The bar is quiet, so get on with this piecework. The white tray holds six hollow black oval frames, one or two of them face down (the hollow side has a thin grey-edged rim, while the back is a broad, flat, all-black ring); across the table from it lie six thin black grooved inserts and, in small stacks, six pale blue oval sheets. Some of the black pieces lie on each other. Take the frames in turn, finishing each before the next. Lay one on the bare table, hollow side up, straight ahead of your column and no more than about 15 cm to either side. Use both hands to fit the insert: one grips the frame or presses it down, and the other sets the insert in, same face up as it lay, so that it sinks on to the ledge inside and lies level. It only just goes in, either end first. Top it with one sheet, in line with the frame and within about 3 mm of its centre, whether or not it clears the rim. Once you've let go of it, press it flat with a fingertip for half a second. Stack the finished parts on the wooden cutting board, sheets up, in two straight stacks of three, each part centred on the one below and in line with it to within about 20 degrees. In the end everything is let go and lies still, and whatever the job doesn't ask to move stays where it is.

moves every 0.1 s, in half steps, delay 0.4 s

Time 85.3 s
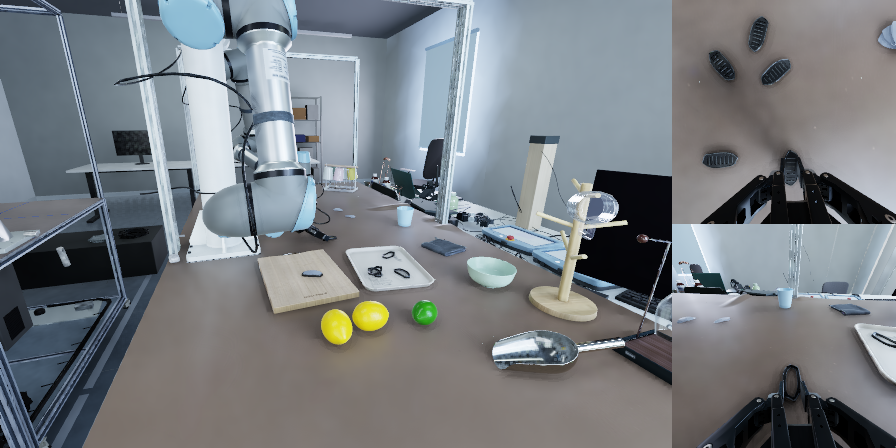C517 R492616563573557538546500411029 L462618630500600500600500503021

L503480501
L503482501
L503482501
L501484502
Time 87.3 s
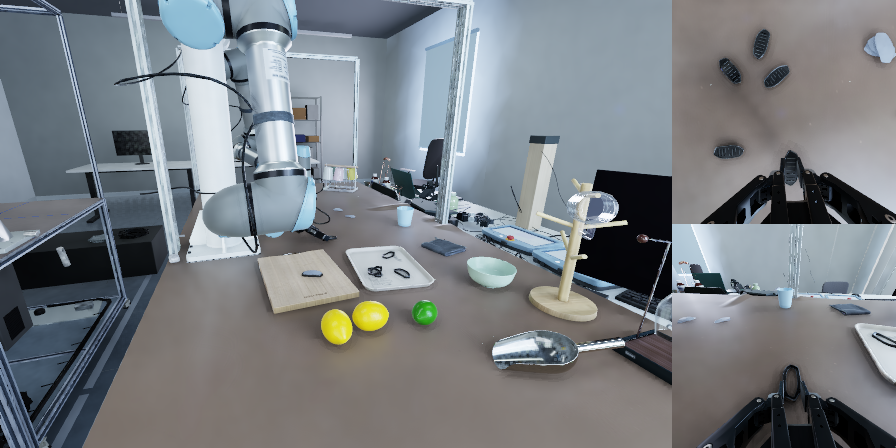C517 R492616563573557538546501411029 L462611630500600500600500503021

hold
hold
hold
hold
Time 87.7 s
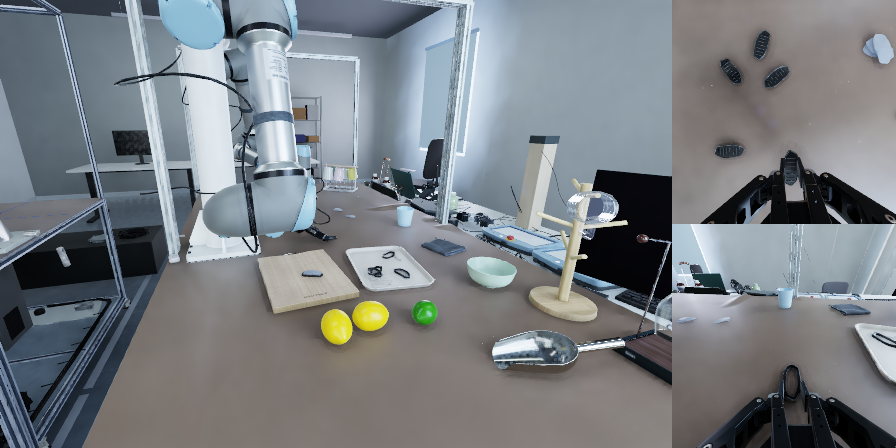C517 R492616564573557538546501411029 L462610630500600500600500503021

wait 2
L504502495500502500490
L514506485500510500490
L530512464500524500490
L549520441500538500490
L567524416500552500490
L582526391500566500490
L593524371500576500490
L601518352500586500490
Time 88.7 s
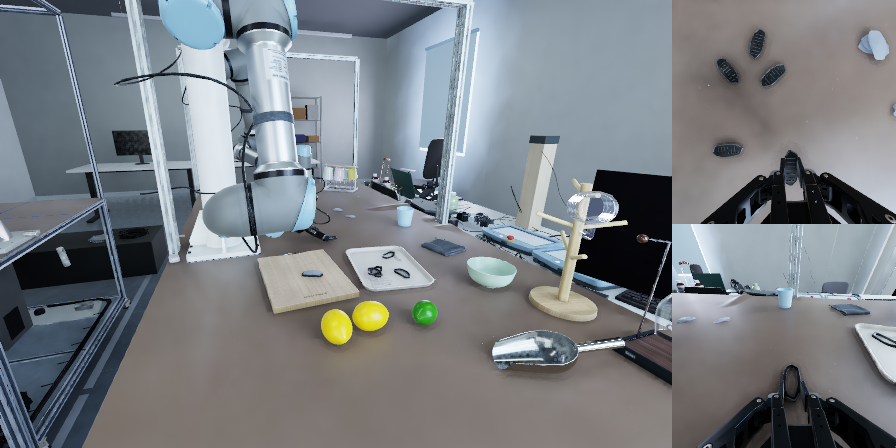C517 R492616564573557538546500411029 L464611628500600500600500499021

L605510340500592500490
L607500332500594500490
L603492329500594500490
L597484333500590500490
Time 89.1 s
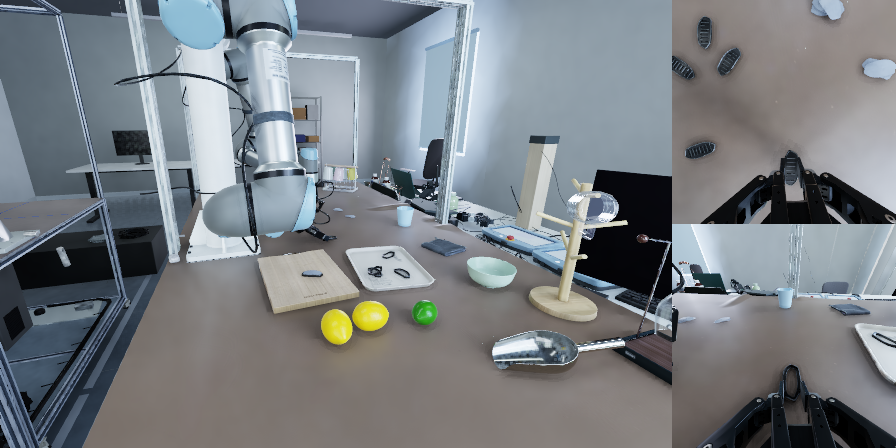C517 R492616564573557538546500411029 L475614614500600500595500470021

L587476344500582500490
L573474361500572500490
L560474385500560500490
L542480414500544500490
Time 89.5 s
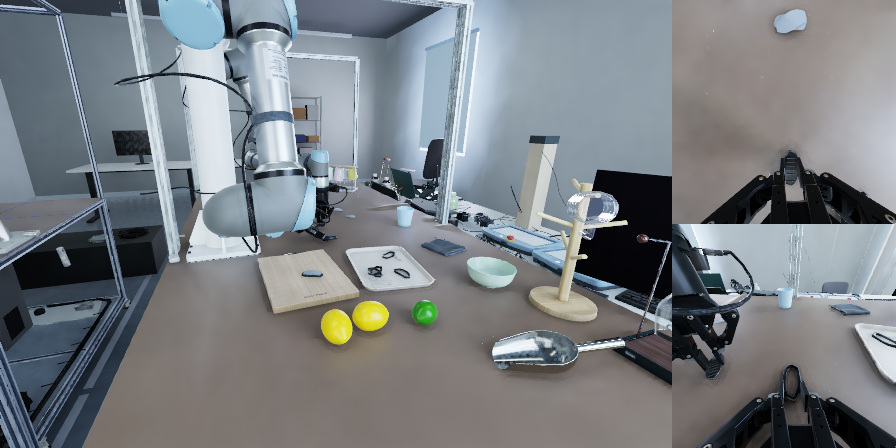C517 R492616564573557538546500411029 L486614597500600500580500440021

L526486443500530500490
L515492466500518500490
L505496481500510500490
L500500488
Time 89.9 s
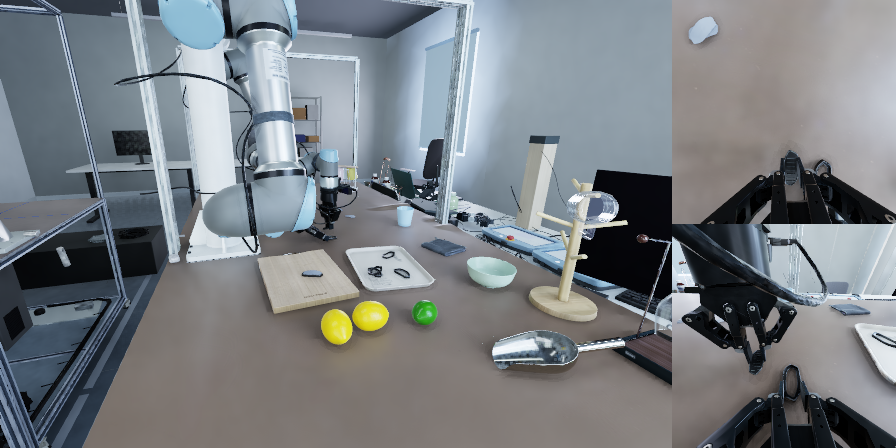C517 R492616564573557538546500411029 L496611581500600500558500418021

L499500491
L499502494
hold
hold
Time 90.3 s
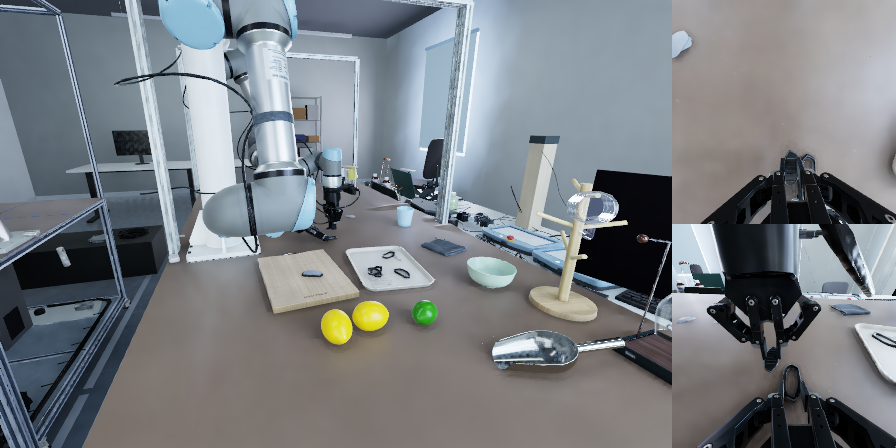C517 R492616564573557538546500411029 L498610576501600500549500413021

hold
hold
hold
L499502491
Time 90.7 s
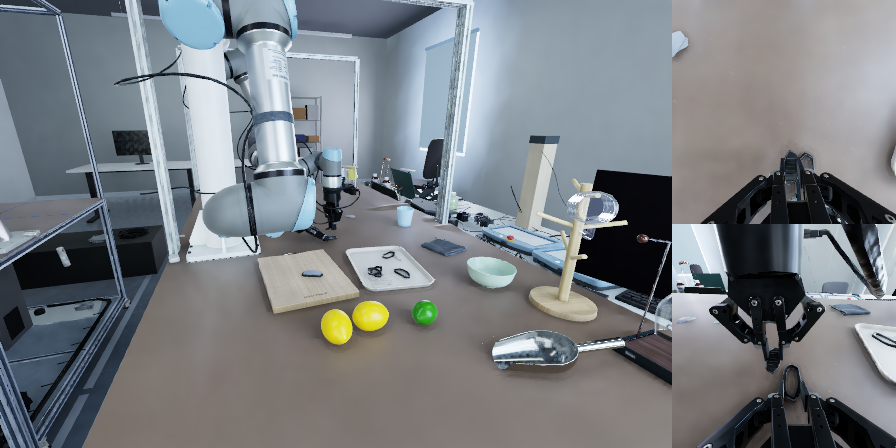C517 R492616564573557538546500411029 L498610575500600500548500413021

L497506479
L496510470
L495512464
L494512462
L495512464
L496512465
L496510470
L495514475
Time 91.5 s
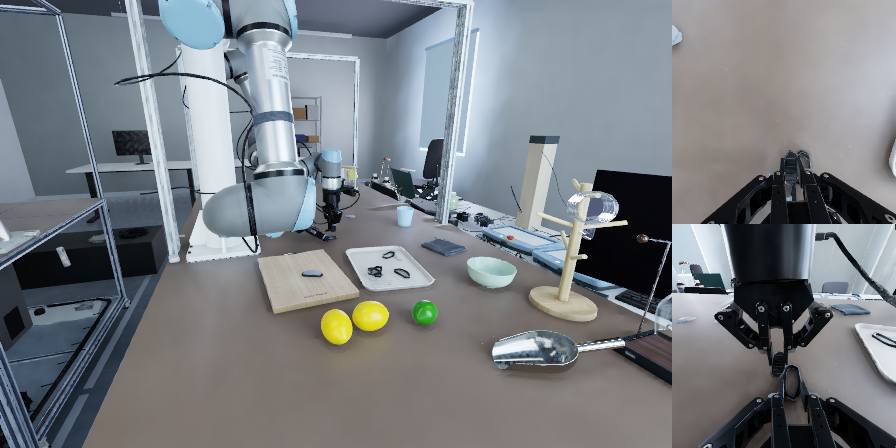C517 R492616564573557538546500411029 L498611571500600500549500413021

L492516479
L495514487
L498512492
L500512496
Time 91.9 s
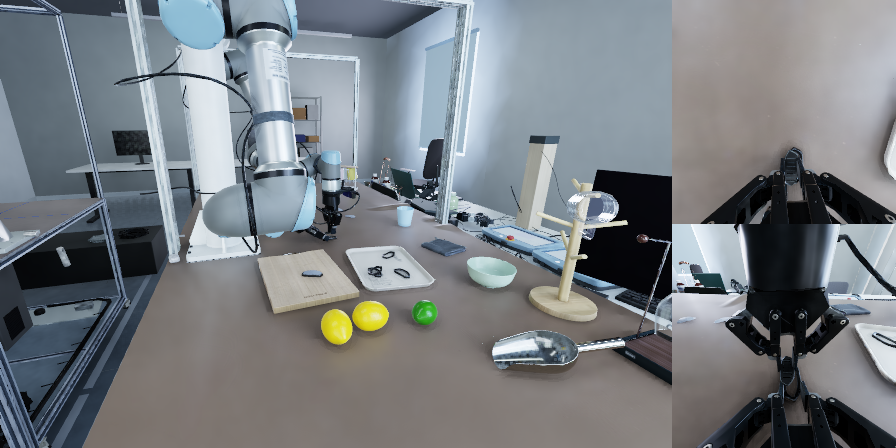C517 R492616564573557538546500411029 L498612568501600500549499413021

L501510497
L501510497
L500506500
hold
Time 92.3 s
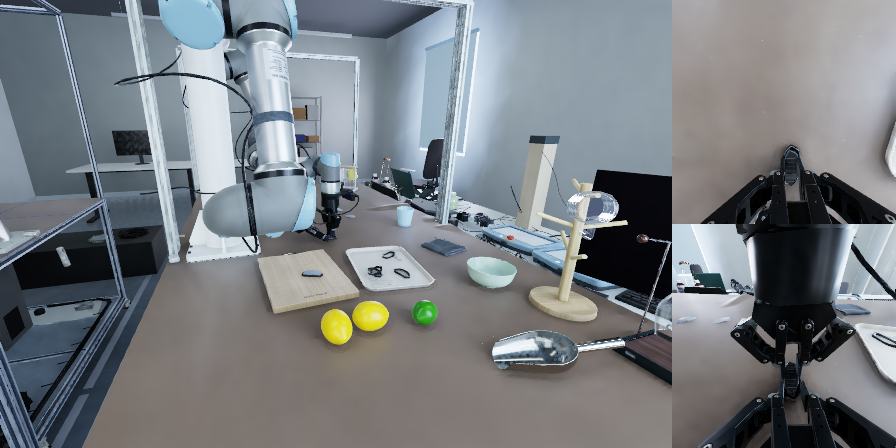C517 R492616564573557538546500411029 L497614566500600500549500413021

hold
hold
L500500500500500500514
L500500500500500500508
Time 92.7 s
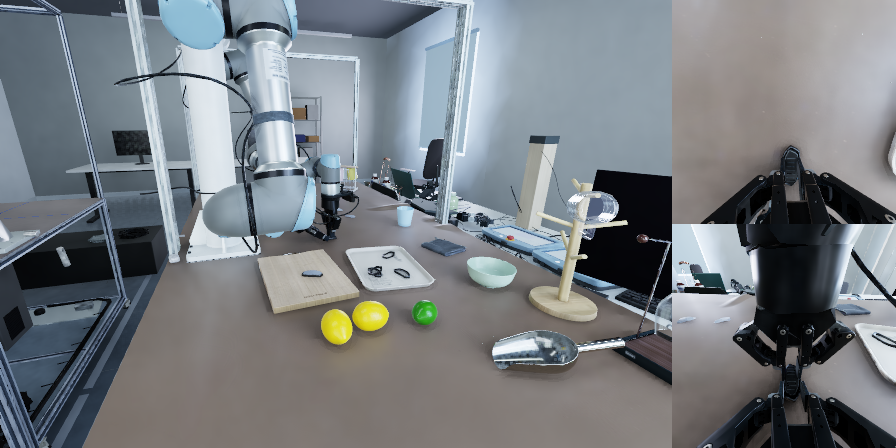C517 R492616564573557538546500411029 L497615566501600500549500413021

L500500500500500500508
L500500500500500500508
L500496500
L500492500
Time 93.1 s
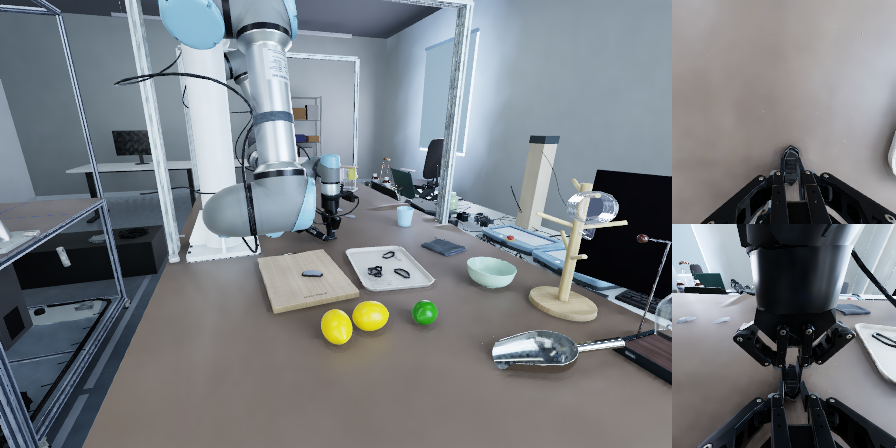C517 R492616564573557538546500411029 L497615566501600500549500413021

L500492500500500500471
L500492500500500500470
L500494500500500500470
L501496502
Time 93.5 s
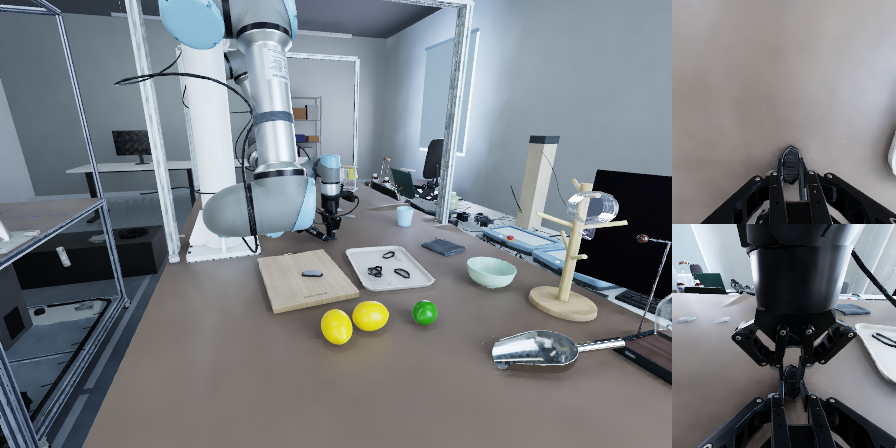C517 R492616564573557538546500411029 L497615566501600500549500413029

L503498501501500502484
L504502500
L503504498
L507506496
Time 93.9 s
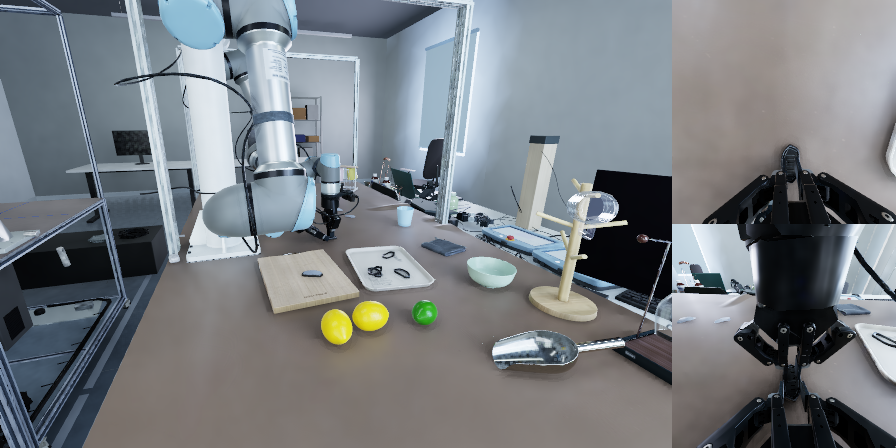C517 R492616564573557538546500411029 L497614566501600500549500413002

L506506494
L504506495
L502506496
L502506499
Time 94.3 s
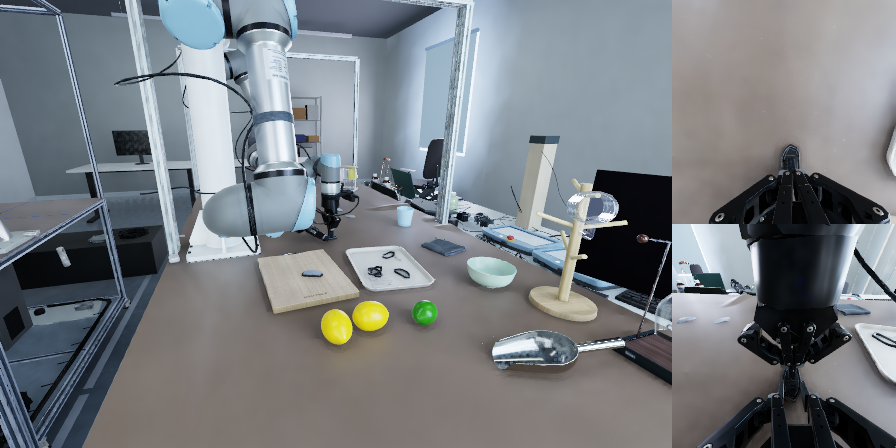C517 R492616564573557538546500411029 L497615566500600500549500413000

L500506500
L500506500
L498506501
L497508502
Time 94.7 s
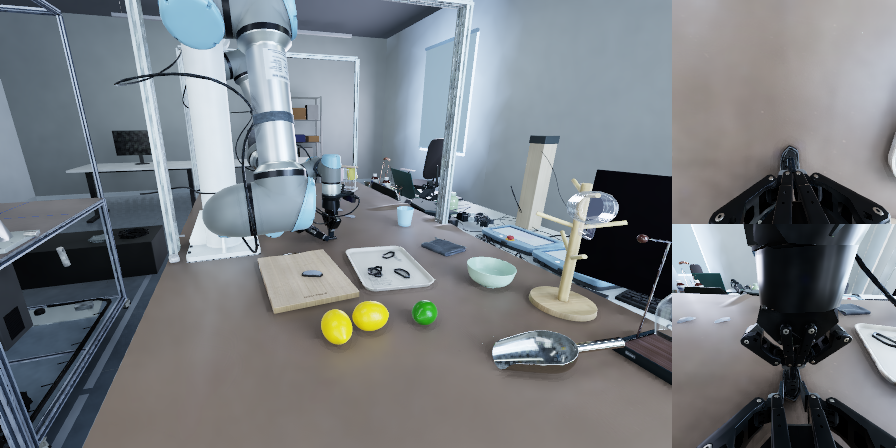C517 R492616564573557538546500411029 L497615566500600500549501413000

L496508505
L496510505
L495510503
L497508502
L496506500
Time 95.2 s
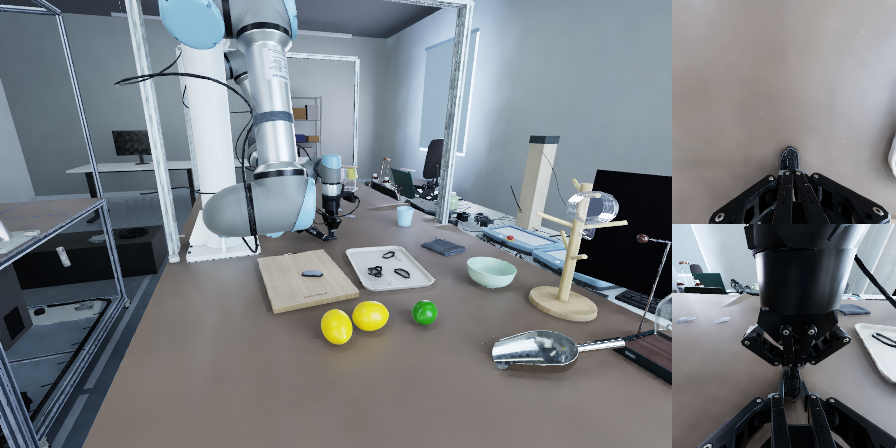C517 R492616564573557538546500411029 L497616566500600500549500413000

L497504499
L497504499
L497504499
L497502499
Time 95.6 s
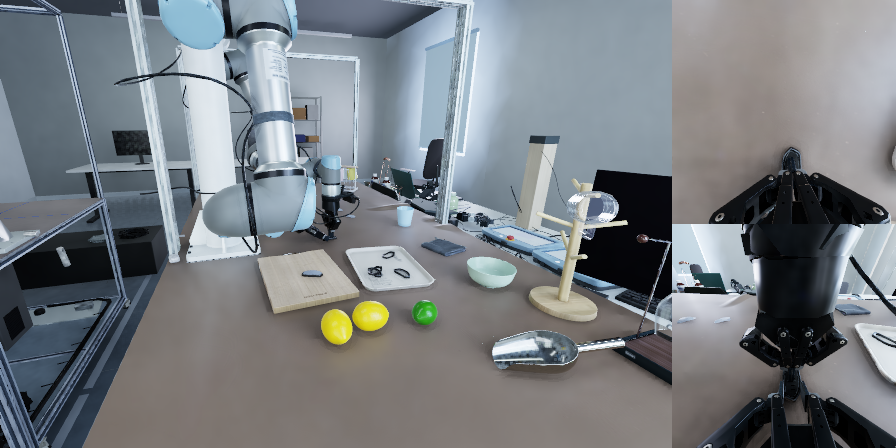C517 R492616564573557538546500411029 L497616566500600500549500413000

L497502499
L497502499
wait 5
L497492499
L499482498
L500470500500500500534
L501460502500500500534
L503452505500500500534
L504454507500500500533
L504466507500500500520
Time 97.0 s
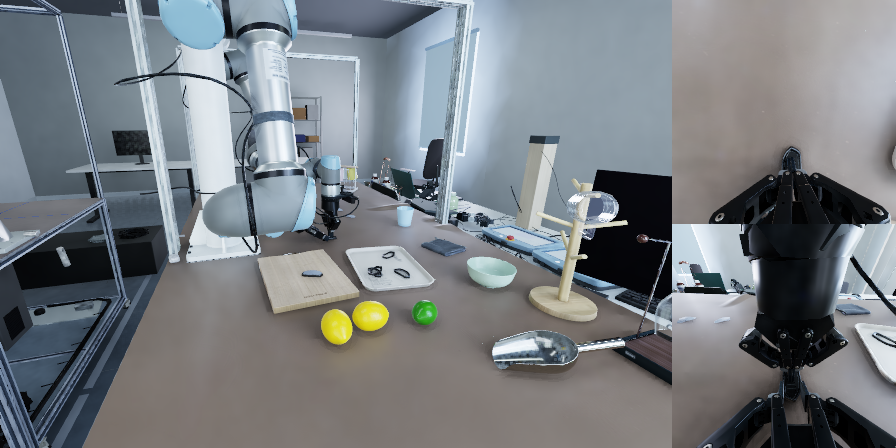C517 R492616563573558538546500411029 L496616566500600500549500413000

L505476504500500500506
L505486504
L504490502
L504494502
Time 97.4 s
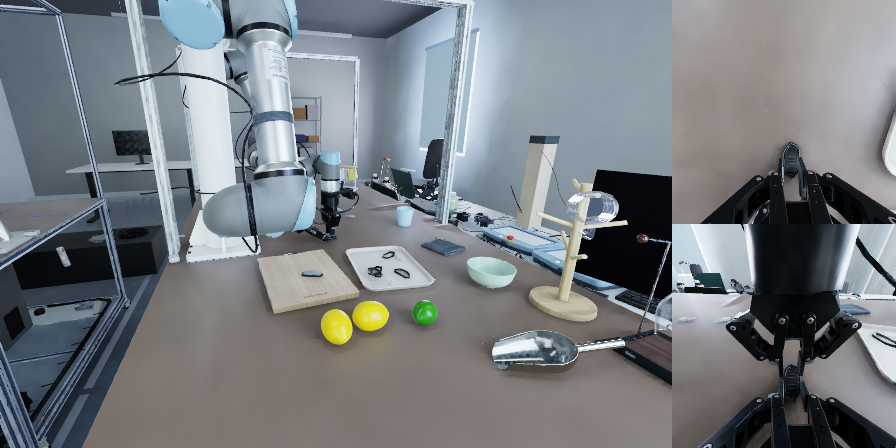C517 R492616563573557538546501411029 L496611566500600500549500413034

L504494502
L504496502
L503496501
hold
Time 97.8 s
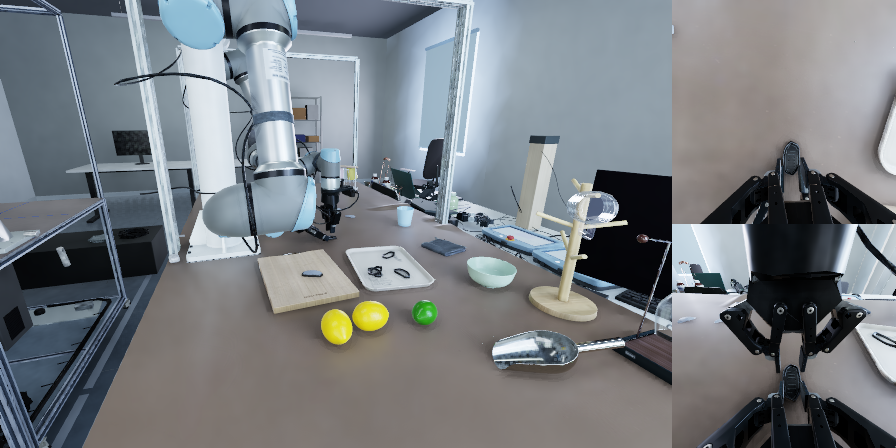C517 R492616563573557538546501411029 L496610566500600500549500413033

hold
hold
L501500502
L503502510500506500500
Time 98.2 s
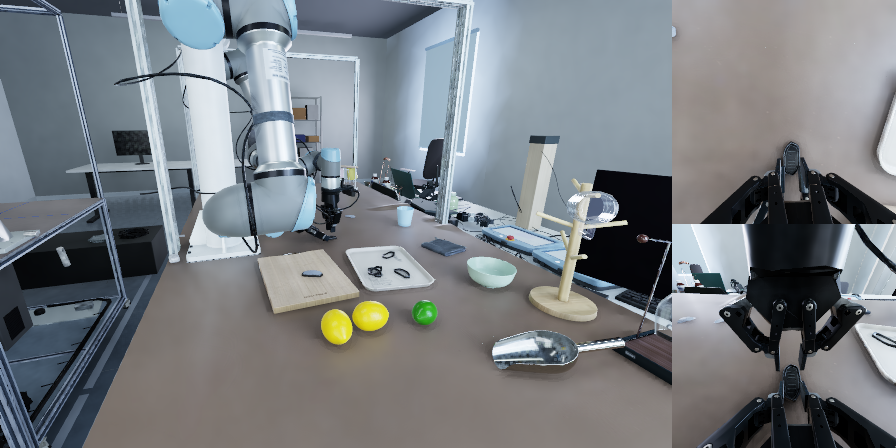C517 R492616563573557538546501411029 L497609567500600500549500413033

L508504521500510500500
L512508540500518500500
L516512558500524500500
L522514576502532499500
L525516592502540499500
L528516609502546499500
L530518624501552502500
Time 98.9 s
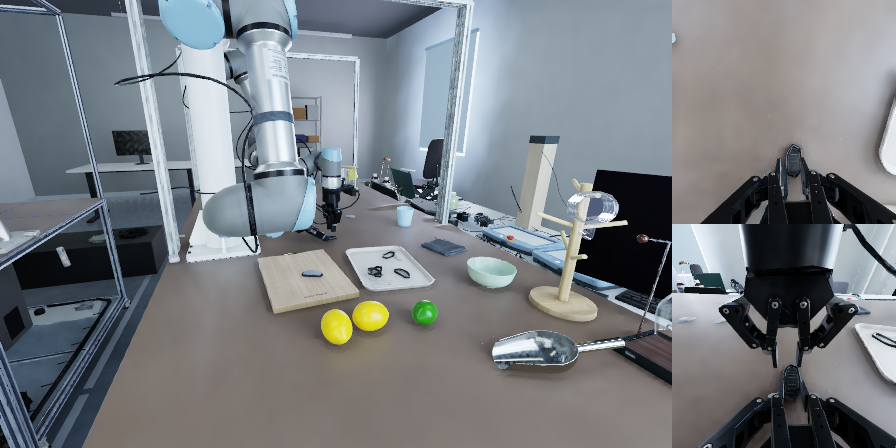C517 R492616563573557538546501411029 L498609570500600500544500410033

L532516637501556502500
L532516648501562502500
L531514658501564502500
L529512667501568502500
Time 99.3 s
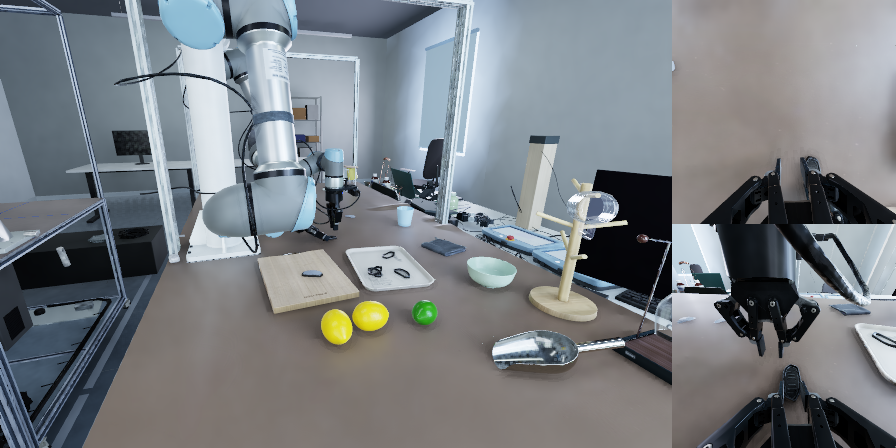C517 R492616563573557538546501411029 L500611579500600501531501405033

L526510673501572502500
L522506678501574502500
L518504680500574500500
L515500682500576500500
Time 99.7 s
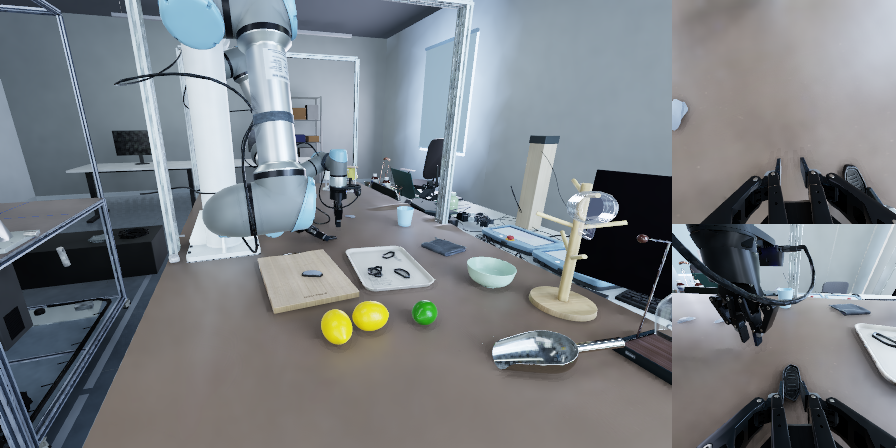C517 R492616563573557538546501411029 L504613597500600501507502400033

L510496682498576501500
L507494680498574501500
L502492676498574501500
L497490671498572501500
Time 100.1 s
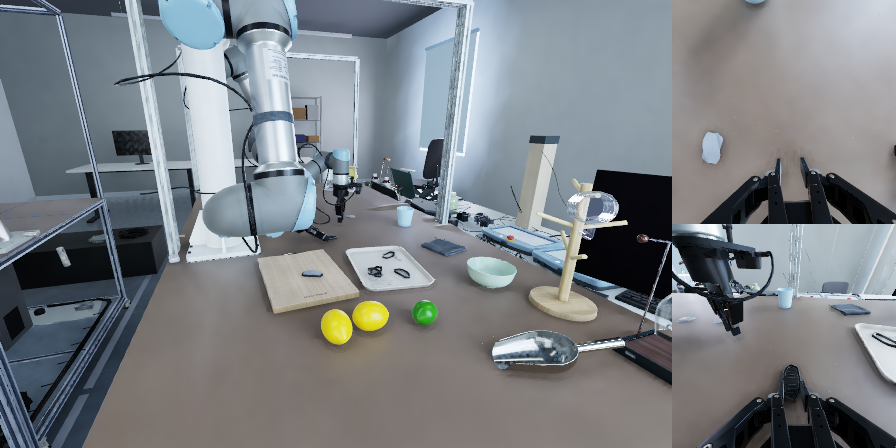C517 R492616563573557538546501411029 L508614620500600502473502404033

L493488665498570501500
L490486655498566501500
L486484645498564501500
L485484635500558500500
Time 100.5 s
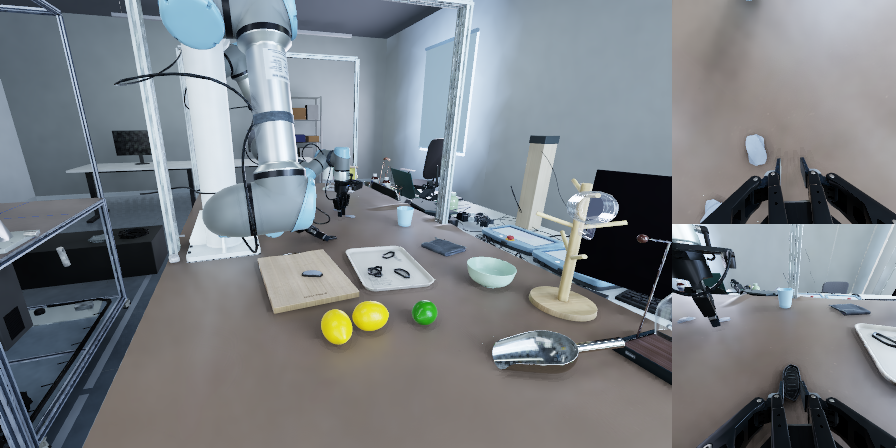C517 R492616563573557538546501411029 L509613642500600501444501417033

L485484623499554498500
L484486610499548498500
L484488595499542498500
L484490579497536499500
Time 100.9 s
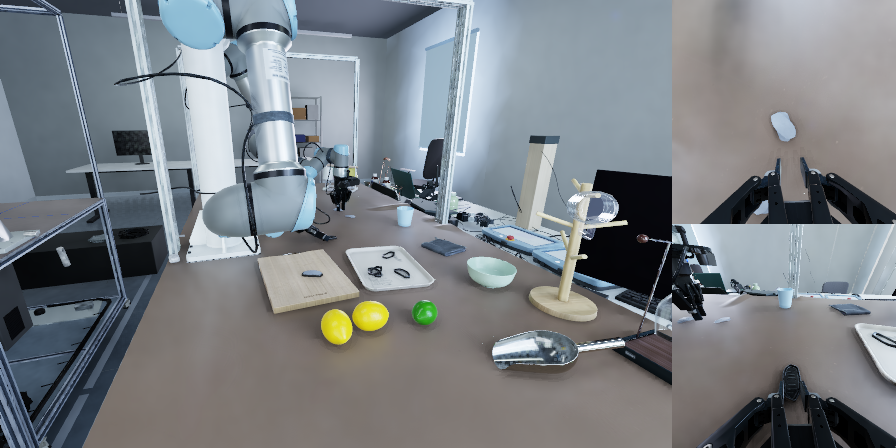C517 R492616563573557538546501411029 L508611658500600501426500433033

L488492563498528501500
L490494546500520500500
L494496529500514500500
L496498516500508500500
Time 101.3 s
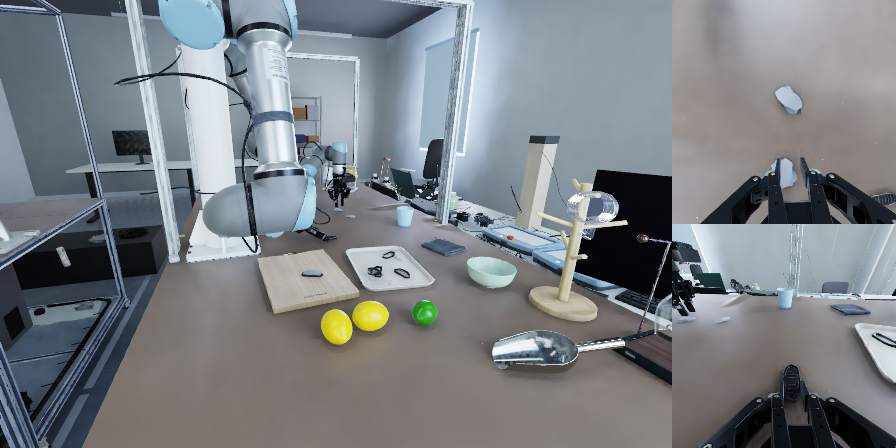C517 R492616563573557538546501411029 L506609673500600501413501451033

L498498508
L498500504
hold
hold
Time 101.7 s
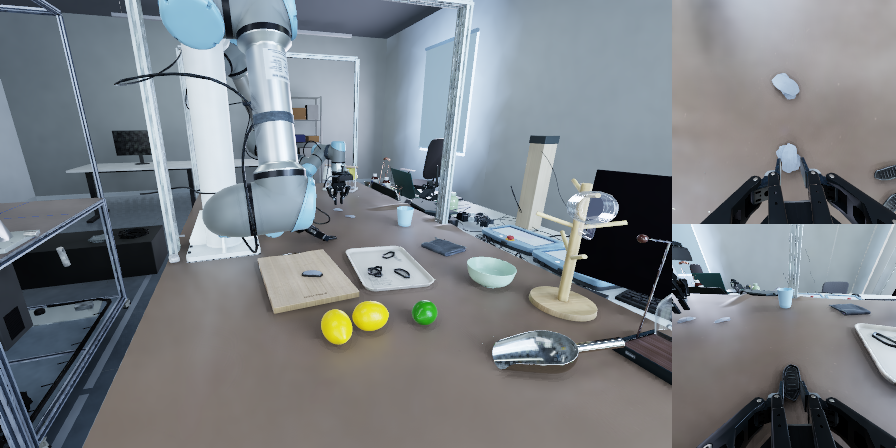C517 R492616563573557538546501411029 L505609678500600500409500459033

hold
hold
hold
L501512497
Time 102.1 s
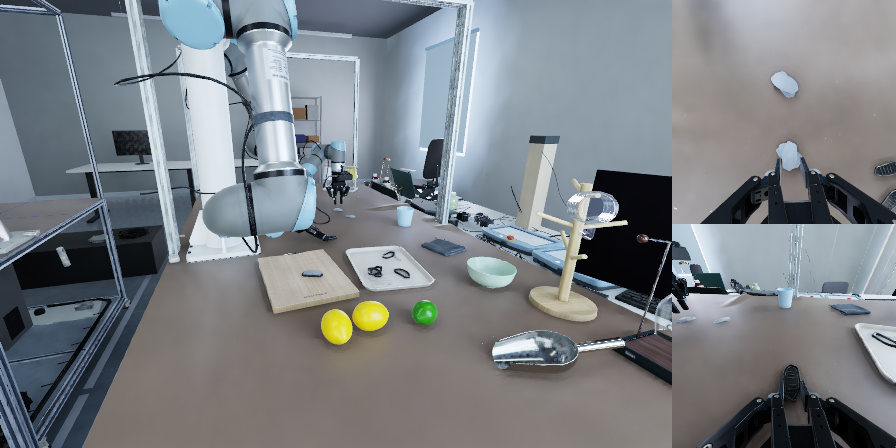C517 R492616563573557538546501411029 L504608679500600500408500460033

L502522496
L502532496
L503538493
L502538492
L502534492
L502530492
L501526495
L501520495
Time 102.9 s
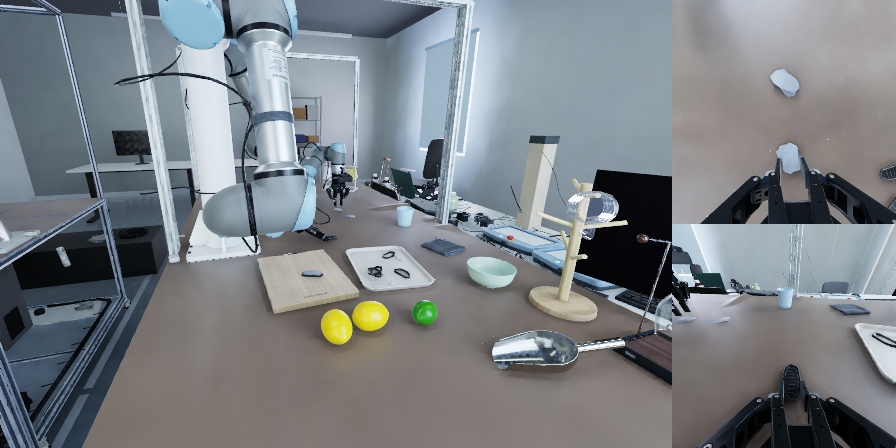C517 R492616563573557538546501411029 L505612679500600500409500460033

L500514496
L501510497
L501506497
L501504497500500500466
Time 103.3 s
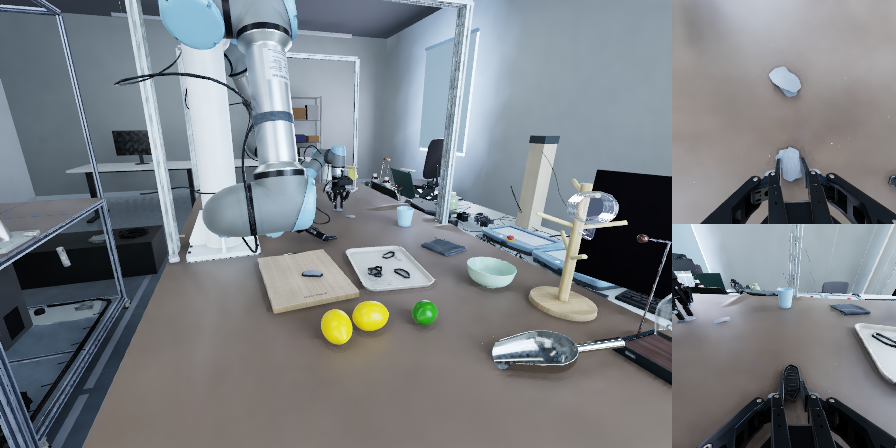C517 R492616563573557538546501411029 L505615678500600500409500460033

L500504496500500500466
L500502496500500500466
hold
L499502498500500500475
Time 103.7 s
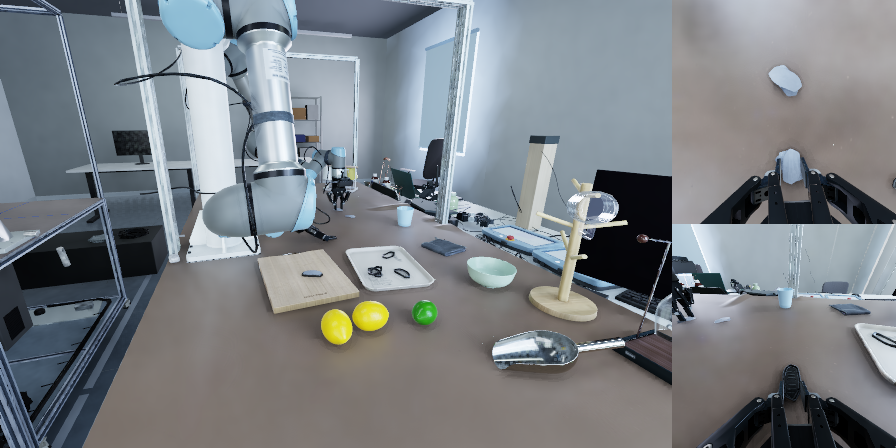C517 R492616563573557538546501411029 L505616678500600500409500460033

L498500501500500500475
L497488499500500500475
L499476498
L499464498
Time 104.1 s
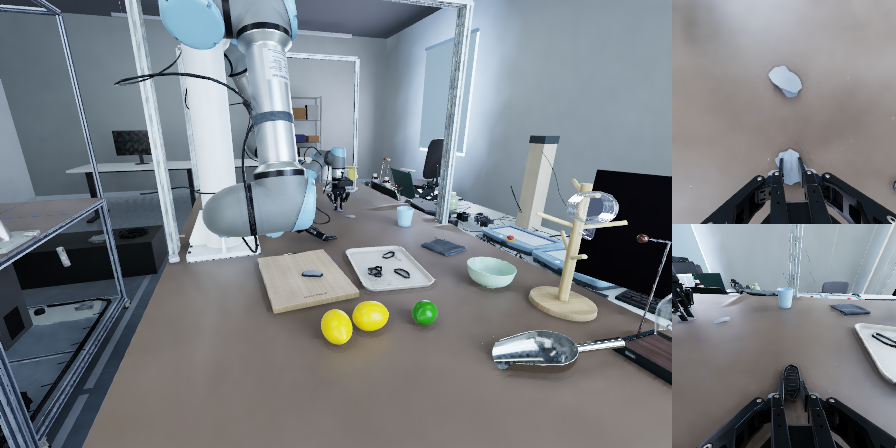C517 R492616563573557538546501411029 L505616678500600500409500460025

L499456498
L501452502
L499462503
L500472504
L500484504
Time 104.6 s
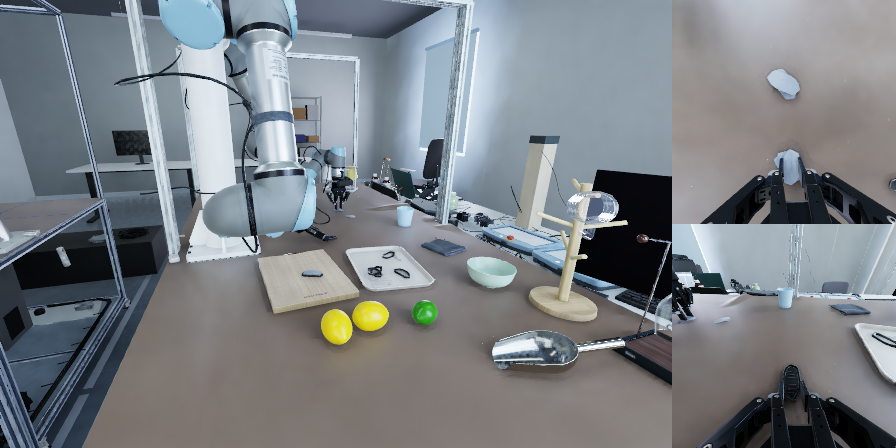C517 R492616563573557538546501411029 L505614677500600500408500460025

L500490504
L500494504
L500496504
L500496504
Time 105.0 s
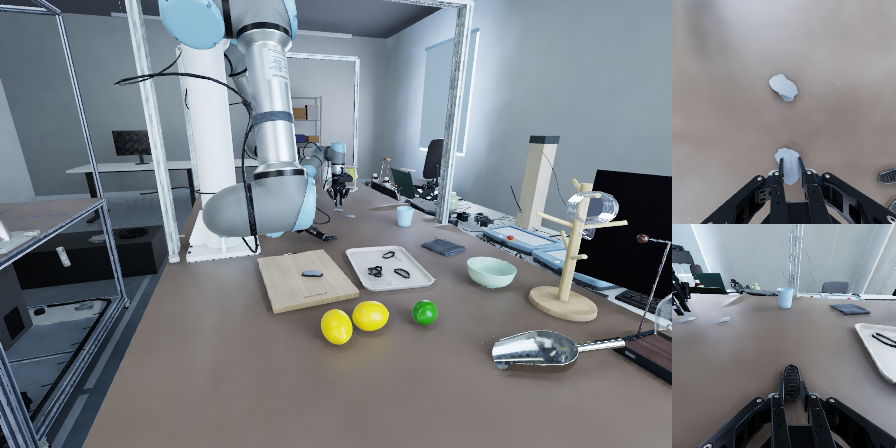C517 R492616563573557538546501411029 L505610677500600500408500460025

hold
hold
hold
hold
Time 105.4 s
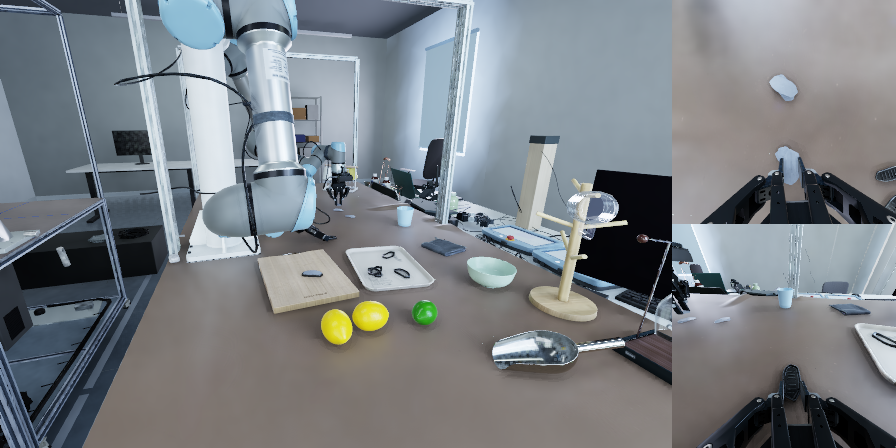C517 R492616563573557538546501411029 L505609677500600500408500460025

hold
L501502497500498500490
L503504489500494500490
L505506476500488500490
L507508461500482500490
L509510444500476500490
L509510429501468502490
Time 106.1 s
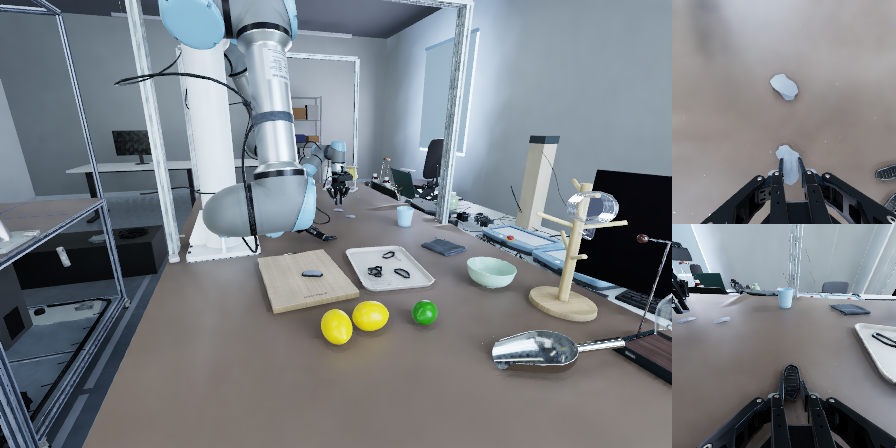C517 R492616563573557538546501411029 L505609677500600500409500459025

L510512415501460502490
L511514401501454502490
L513514388503448501490
L512516375502442499490
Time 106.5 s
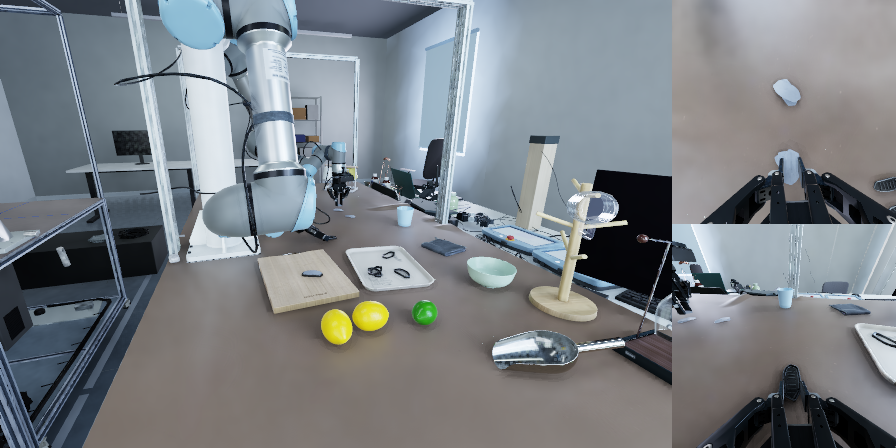C517 R492616563573557538546501411029 L506610673500600500412500452025

L510514364502436499490
L507514354502432499490
L503512345500430500490
L499510338500428500490
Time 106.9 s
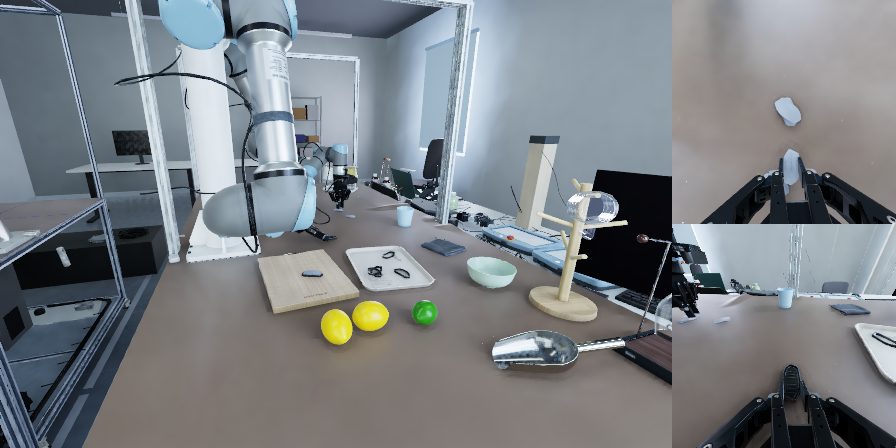C517 R492616563573557538546501411029 L507611663500600501422500438025

L496510333500426500490
L491506328500424500490
L486504327500422500490
L483502326500422500490
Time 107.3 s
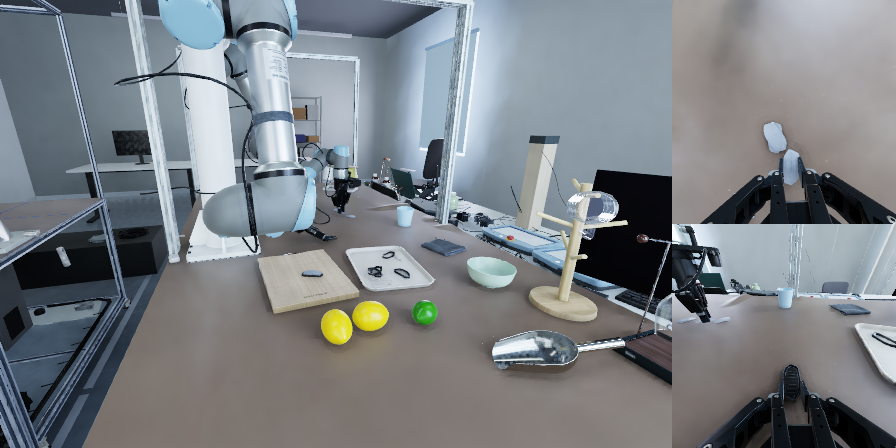C517 R492616563573557538546501411029 L508613644500600501445501417025

L480500328500424500490
L477496332499426498490
L475494336499428498490
L472492342499430498490
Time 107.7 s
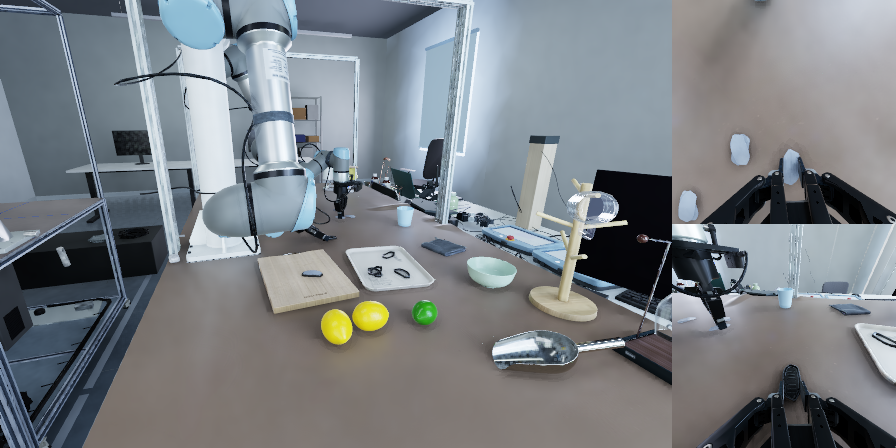C517 R492616563573557538546501411029 L507613623500600501474501403025

L470490351499434498490
L470488360500438500490
L470488371500442500490
L471488385500448500490
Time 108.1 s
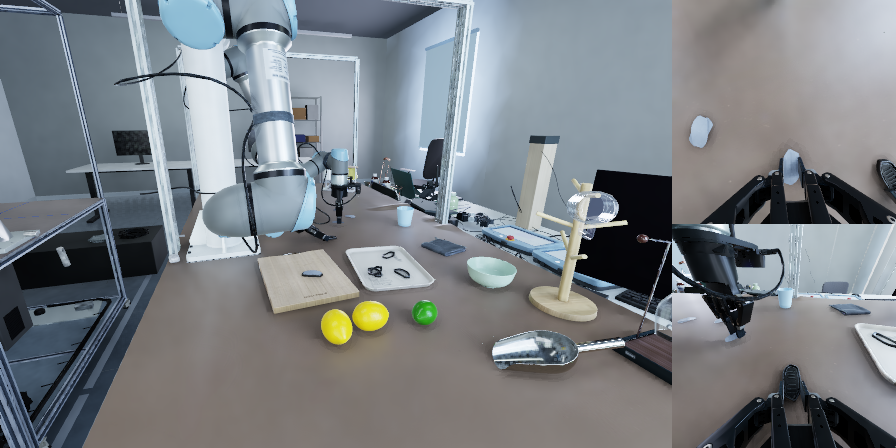C517 R492616563573557538546501411029 L505613604500600501505501400025

L472488398500454500490
L477490414499462498490
L480492431499470498490
L486494448500478500490
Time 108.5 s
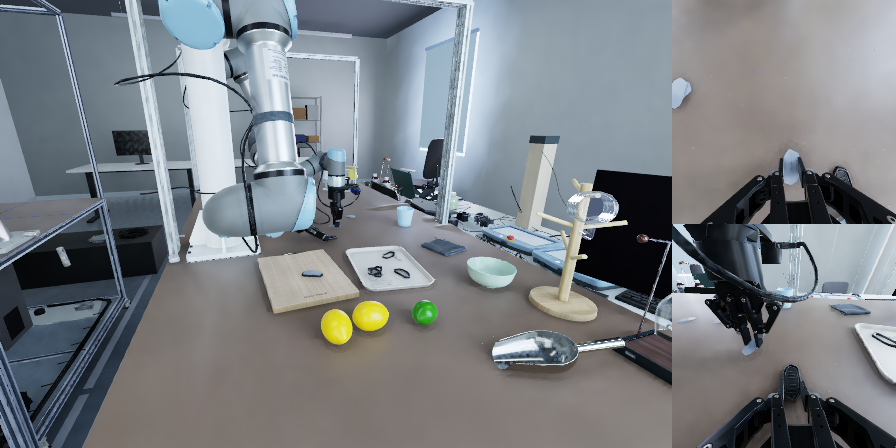C517 R492616563573557538546501411029 L502612589500600501528501404025

L490496467500486500490
L492498479498492501490
L496498489
L498500492
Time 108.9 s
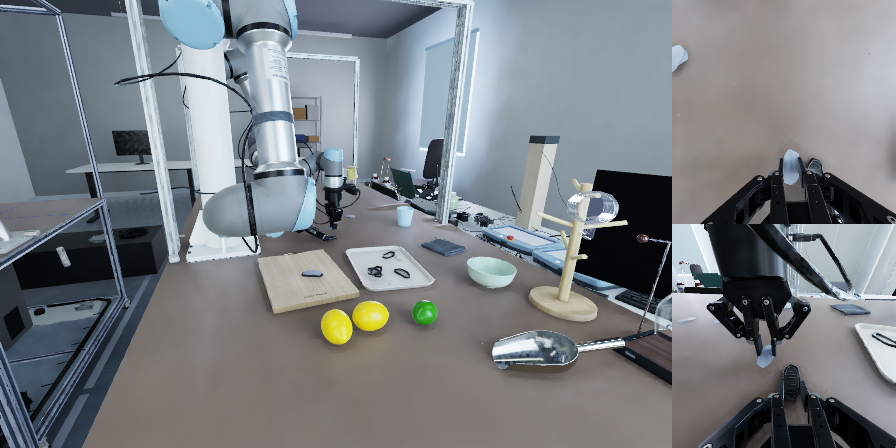C517 R492616563573557538546501411029 L499610578501600500545500411025

L499500494
L499500494
L498500497
hold
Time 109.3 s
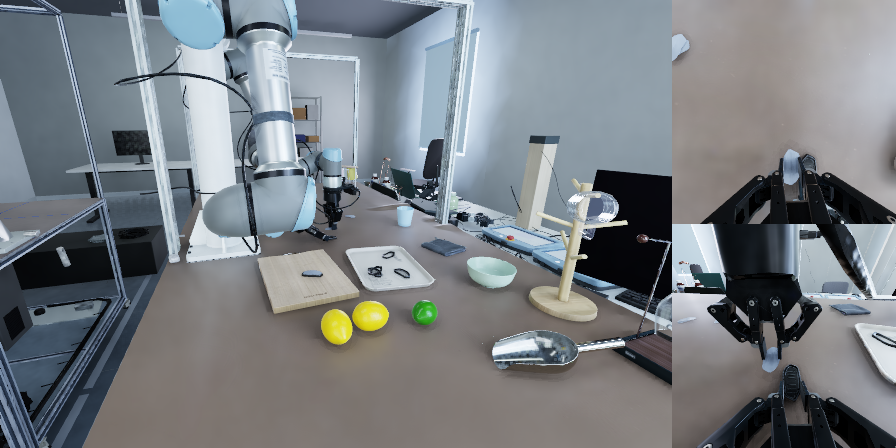C517 R492616563573557538546501411029 L498610576500600500548500412025

hold
hold
hold
hold
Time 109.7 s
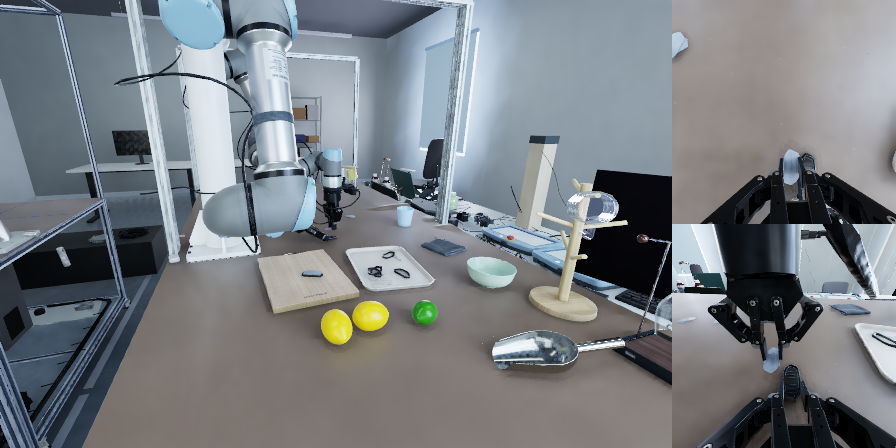C517 R492616563573557538546501411029 L498610576500600500548500412025

hold
L498504489
L497508479
L496512470
L496512463
L496514463502498499490
L496512463
L497512467
L496510470
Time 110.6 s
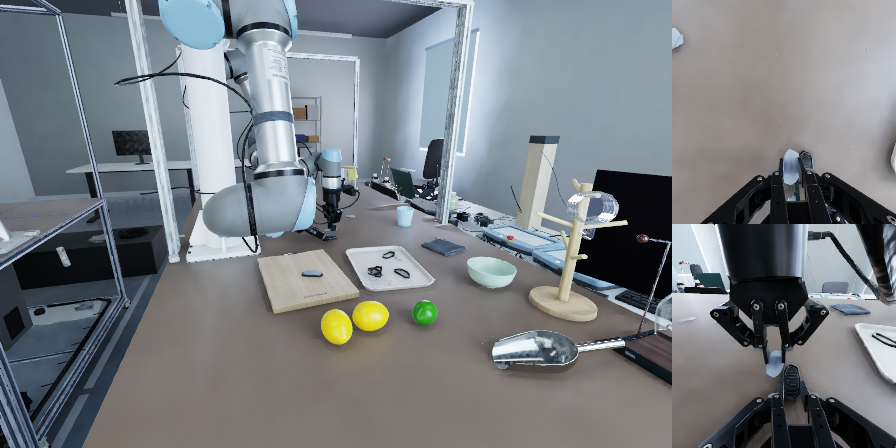C517 R492616563573557538546501411029 L497611573500600500548500412025

L495510475
L493514481
L493516483
L493516488
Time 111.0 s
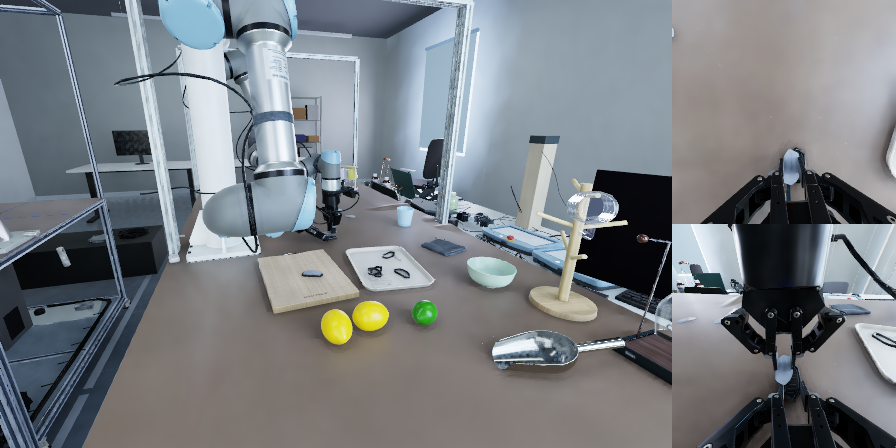C517 R492616563573557538546500411029 L497612569501600500548500412025

L499516494
L500516496
L501512497
L502510499
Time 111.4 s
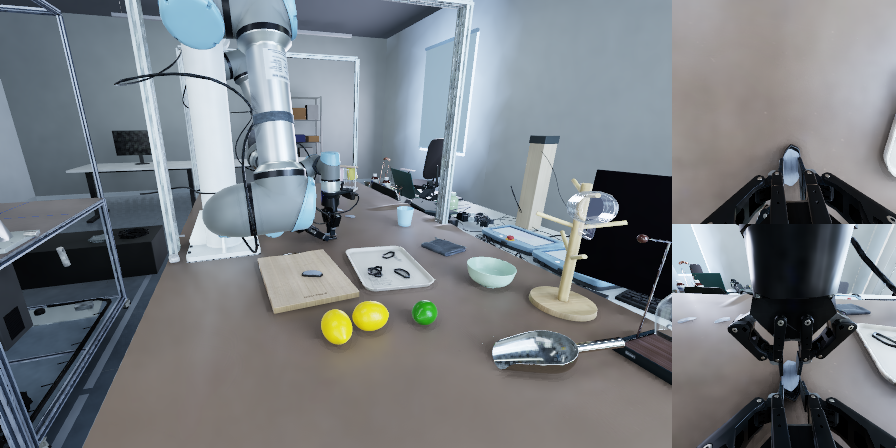C517 R492616563573557538546500411029 L497613566501600500548500412025

L502506499
L502504499
hold
hold
